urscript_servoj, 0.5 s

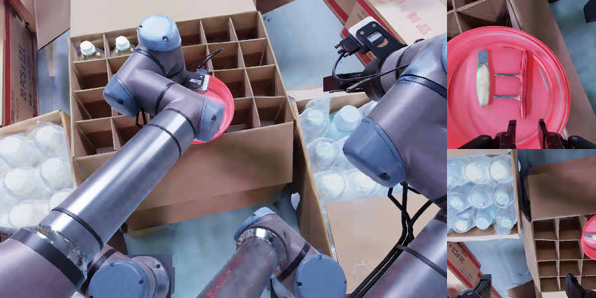R joints 45 -127 110 -94 -71 -41, 370 -274 770, 48 0 -88, -2 100 -1, 88. L joints 60 -92 114 -113 -91 -108, 454 105 524, 0 0 -100, -98 21 0, 29. Camera 36 -1 1291, 36 -2 -93, -3 -100 1
servoj([0.7895, -2.2214, 1.9282, -1.6413, -1.2364, -0.7228]) # right
rq_move(0) # right
servoj([1.0385, -1.5978, 1.9973, -1.9722, -1.5833, -1.8833]) # left
rq_move(170) # left

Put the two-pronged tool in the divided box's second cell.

servoj([1.0341, -1.4978, 2.0992, -2.1731, -1.5833, -1.8718]) # left
rq_move(172) # left
